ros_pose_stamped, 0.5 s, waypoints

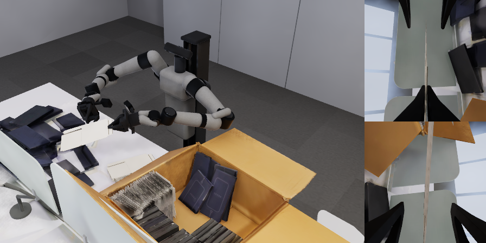R 636 19 311, 60 77 -22, 36 -1 93, 55. L 601 136 326, 71 -64 -30, -38 1 -92, 2. Base. Camera 1351 1276 1263, -60 -57 -56, -69 72 0
right_pose: {position: {x: 0.6361, y: 0.0190, z: 0.3109}, orientation: {x: 0.359, y: 0.695, z: 0.612, w: 0.117}}
right_gripper: {position: 0.0546}
left_pose: {position: {x: 0.6005, y: 0.1363, z: 0.3259}, orientation: {x: -0.417, y: 0.690, z: -0.566, w: 0.171}}
left_gripper: {position: 0.0025}
base: {forward: 0.0000, left: 0.0000, turn_left: 0.000}

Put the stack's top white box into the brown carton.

right_pose: {position: {x: 0.6202, y: -0.0073, z: 0.3147}, orientation: {x: 0.362, y: 0.698, z: 0.606, w: 0.122}}
right_gripper: {position: 0.0604}
left_pose: {position: {x: 0.5817, y: 0.1728, z: 0.3481}, orientation: {x: -0.414, y: 0.691, z: -0.569, w: 0.169}}
left_gripper: {position: 0.0013}
base: {forward: 0.0000, left: 0.0000, turn_left: -0.001}
